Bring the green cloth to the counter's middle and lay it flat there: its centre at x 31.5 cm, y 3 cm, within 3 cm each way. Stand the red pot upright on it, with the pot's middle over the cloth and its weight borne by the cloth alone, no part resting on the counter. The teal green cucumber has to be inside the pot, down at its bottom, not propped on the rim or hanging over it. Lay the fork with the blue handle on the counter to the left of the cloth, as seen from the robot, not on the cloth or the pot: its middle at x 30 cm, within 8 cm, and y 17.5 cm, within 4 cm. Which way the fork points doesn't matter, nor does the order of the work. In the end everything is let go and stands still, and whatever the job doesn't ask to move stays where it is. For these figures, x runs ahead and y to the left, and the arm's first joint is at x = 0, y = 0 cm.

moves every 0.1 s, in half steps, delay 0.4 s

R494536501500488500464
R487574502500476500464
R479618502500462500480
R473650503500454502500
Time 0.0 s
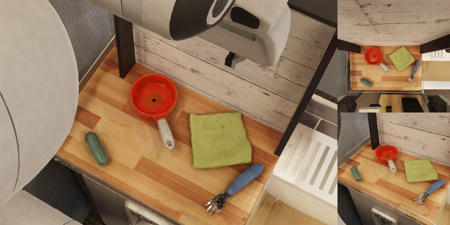C564 R510638341499600498587500451079e453552242

R471666503498448502507
R473670501498444502500
R475670502496442501500
R475670504496442501500
R477672504496440501500
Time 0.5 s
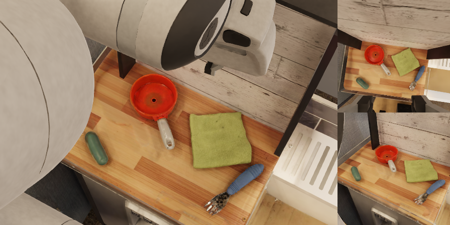C564 R506655342500600501595500469043e458550248

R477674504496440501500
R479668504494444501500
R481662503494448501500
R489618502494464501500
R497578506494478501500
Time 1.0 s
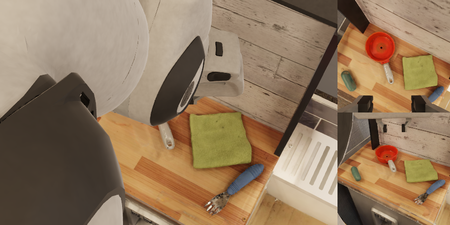C564 R501680342501600503600499501042e469546268

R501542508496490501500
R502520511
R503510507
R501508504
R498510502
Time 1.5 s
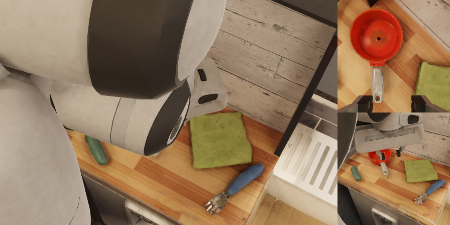C564 R498702342500600500597499526042e480551297

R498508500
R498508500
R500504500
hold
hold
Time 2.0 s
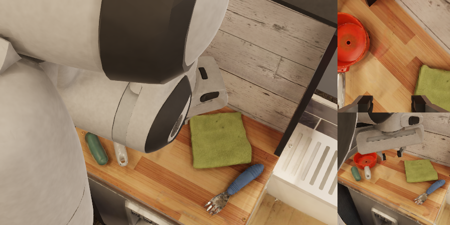C564 R498702343500600500596500527042e481552300

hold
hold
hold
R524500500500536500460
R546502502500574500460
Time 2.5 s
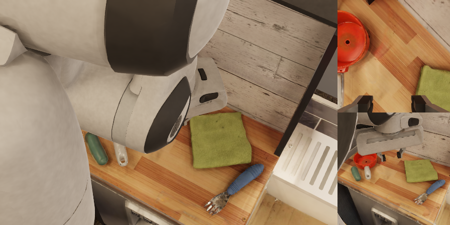C564 R498703343500600500596500527042e481553301

R574506505500604500475
R594510507500618502500
R601524506498604502500
R601538506497588504500
R570536505495556503500
R540528503495532503500
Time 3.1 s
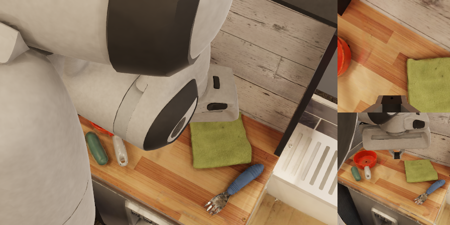C564 R505703343501600501600499493000e482553302

R514518502495516503500
R502508502497510504500
R500502502497508504500
R500500502497506504500
hold
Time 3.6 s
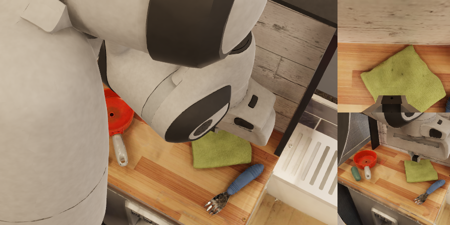C564 R519707344501600501588499453000e488557307

hold
hold
hold
R500514500
R500530502
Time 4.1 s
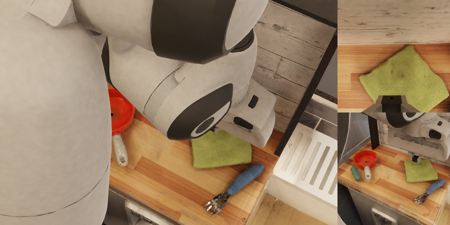C564 R519708345500600500587500450000e489558308

R500542502
R501550504
R503542505
R503532505
R503522505
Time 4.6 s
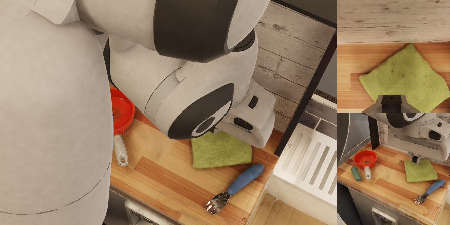C564 R518710344499600499587500450000e490559310

R503514507505498497500
R503510507505498497500
R501510504505498497500
R486512501
R470514499
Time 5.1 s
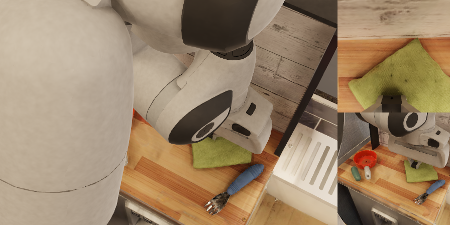C564 R519715344499600498586500450000e493563314

R450514495
R433514490
R420512483
R416512481
R419508477
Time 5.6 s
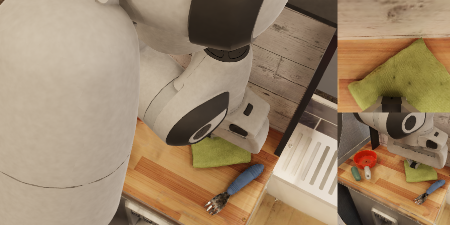C564 R517716345499600499587500450000e494564315

R435506476
R443504476
R450502475
R453502477
R457500478
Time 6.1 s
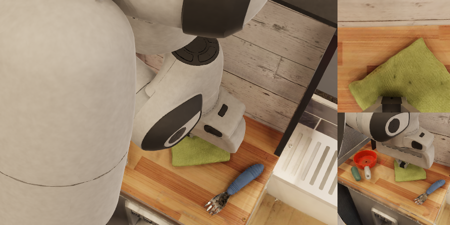C564 R506716346500600501587501450000e491564316

R459498478
R463498479
R465496481
R467496482
R473496483
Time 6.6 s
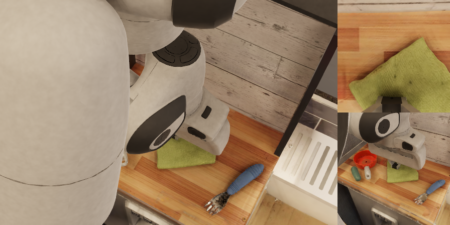C564 R501716345499600500587501450000e489563317

R479498484
R484498485
R486498485
R500500500500500500500
hold
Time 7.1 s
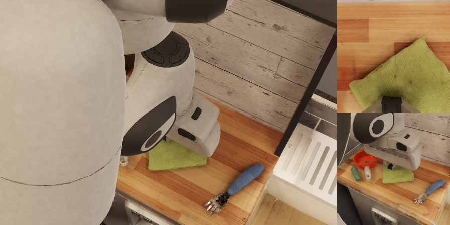C564 R497716344499600500587501450000e487563317

hold
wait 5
R500476500
R500452500
R469432513498500510500
R441414524500500520500
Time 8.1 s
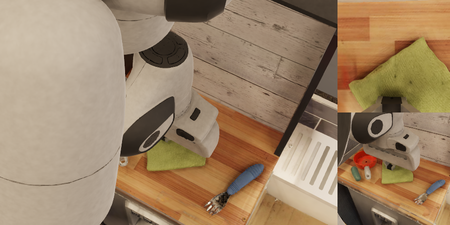C564 R497716344499600500586501449000e486562316

R411426533502500525500
R398444536501502527500
R431466522501500518520
R468482510500500510520
R498492502501498504517
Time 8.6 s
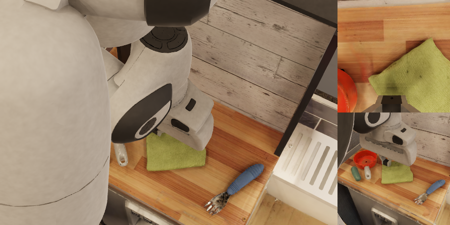C564 R491710346492600498586505448000e483559312

R510494500
R511494498
R508494499
R506494501
R504494501
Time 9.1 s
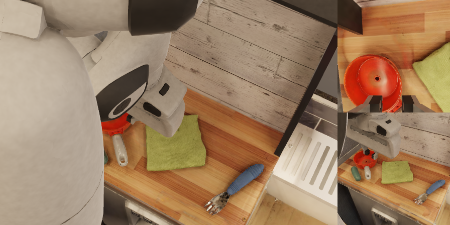C564 R480706350483599498584513448020e479555306

R502494500
R500494500
R500496500
hold
hold
